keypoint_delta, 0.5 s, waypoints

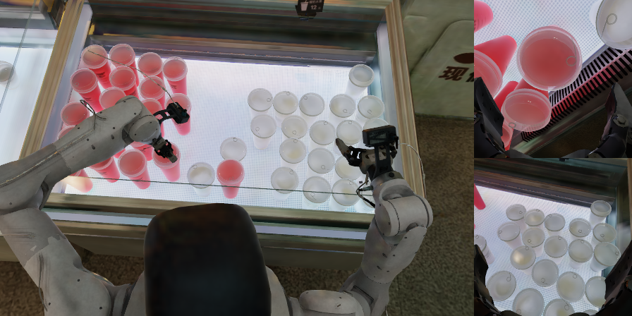R 330 881 443, -18 25 95, 98 -2 19, 126. L -214 1085 494, 13 98 12, 66 0 -75, 112. Camera 1331, 1 92 39, 100 -1 0

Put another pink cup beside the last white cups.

L498578504503500496497501502
